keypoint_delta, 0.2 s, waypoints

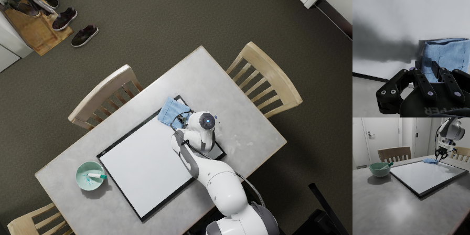R 50 1242 177, -23 97 10, -85 -25 46, 33. Camera 1292, 0 99 17, 100 0 0

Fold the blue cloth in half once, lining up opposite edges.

R500511502504502504496498507
